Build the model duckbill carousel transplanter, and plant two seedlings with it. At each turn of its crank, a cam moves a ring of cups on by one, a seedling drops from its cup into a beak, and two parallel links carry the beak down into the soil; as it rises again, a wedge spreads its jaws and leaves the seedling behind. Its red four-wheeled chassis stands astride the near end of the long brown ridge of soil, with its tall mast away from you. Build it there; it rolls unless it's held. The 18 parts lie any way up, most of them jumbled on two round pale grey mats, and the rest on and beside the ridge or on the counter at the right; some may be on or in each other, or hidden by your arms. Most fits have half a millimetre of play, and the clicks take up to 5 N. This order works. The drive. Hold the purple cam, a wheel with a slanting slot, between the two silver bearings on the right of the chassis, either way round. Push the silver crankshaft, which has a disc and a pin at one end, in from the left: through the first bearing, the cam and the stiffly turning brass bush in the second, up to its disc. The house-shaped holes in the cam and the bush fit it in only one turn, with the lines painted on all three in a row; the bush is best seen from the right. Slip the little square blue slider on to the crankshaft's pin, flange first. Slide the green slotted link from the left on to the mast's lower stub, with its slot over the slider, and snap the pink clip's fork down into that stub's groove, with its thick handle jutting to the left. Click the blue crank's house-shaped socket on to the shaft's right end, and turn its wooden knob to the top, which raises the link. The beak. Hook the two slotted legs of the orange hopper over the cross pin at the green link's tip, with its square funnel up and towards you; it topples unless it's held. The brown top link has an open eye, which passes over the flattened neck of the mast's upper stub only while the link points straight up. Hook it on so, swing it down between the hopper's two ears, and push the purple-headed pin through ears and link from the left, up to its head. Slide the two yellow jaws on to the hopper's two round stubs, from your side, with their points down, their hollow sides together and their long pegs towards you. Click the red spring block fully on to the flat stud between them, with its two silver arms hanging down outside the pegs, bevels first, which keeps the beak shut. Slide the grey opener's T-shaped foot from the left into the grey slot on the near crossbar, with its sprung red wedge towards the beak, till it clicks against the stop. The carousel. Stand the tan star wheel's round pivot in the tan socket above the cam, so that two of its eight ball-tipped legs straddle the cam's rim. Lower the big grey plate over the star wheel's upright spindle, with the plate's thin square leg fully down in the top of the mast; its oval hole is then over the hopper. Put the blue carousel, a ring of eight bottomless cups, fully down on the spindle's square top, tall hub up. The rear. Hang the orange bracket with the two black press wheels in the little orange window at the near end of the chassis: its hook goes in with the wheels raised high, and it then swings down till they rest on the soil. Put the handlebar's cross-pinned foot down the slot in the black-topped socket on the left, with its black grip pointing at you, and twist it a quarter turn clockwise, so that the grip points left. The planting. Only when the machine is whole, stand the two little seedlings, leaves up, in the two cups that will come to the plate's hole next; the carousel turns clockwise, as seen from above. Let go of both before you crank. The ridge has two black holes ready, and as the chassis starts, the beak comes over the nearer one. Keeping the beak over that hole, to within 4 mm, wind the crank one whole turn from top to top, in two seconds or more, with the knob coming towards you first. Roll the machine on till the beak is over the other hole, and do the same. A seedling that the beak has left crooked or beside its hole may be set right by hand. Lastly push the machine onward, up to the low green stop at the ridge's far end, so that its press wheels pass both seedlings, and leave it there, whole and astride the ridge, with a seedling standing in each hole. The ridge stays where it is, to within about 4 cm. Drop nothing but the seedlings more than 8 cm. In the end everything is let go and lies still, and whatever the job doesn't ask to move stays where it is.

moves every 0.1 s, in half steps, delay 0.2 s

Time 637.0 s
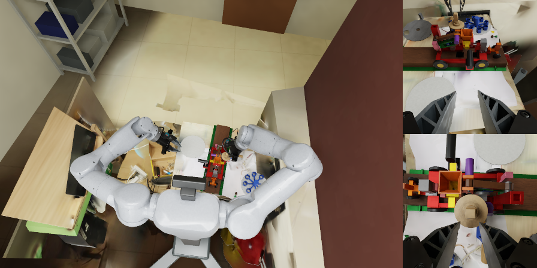C561 R545798382476597505518499598024e593687328 L477791386570571487482500402028e386734334

R531492506503510501500
R533492505502512499500
R521494504500508500500
R516500511503512501500
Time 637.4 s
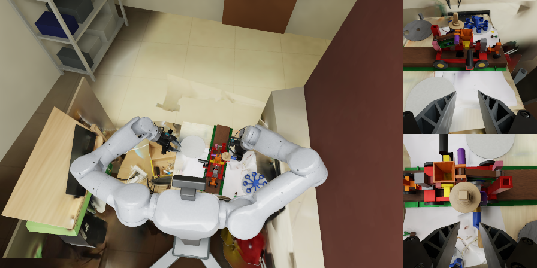C561 R551796383476597508524498597024e596687323 L477791386570571487482500402028e386734334

R520506515504518500500
R525510517504522500500
R520510511503518501500
R518510512503518501509
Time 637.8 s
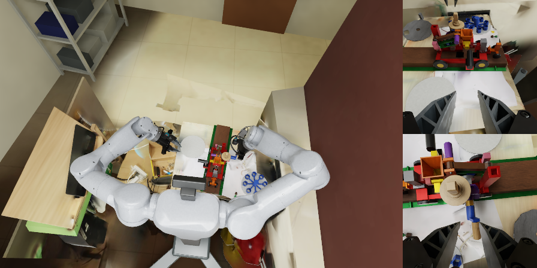C561 R555796386477596513534495594024e598688321 L477791386570571487482500402028e386734334

R522512514503520503509
R523512516503522503506
R519508513503518501500
R519508513504516500500
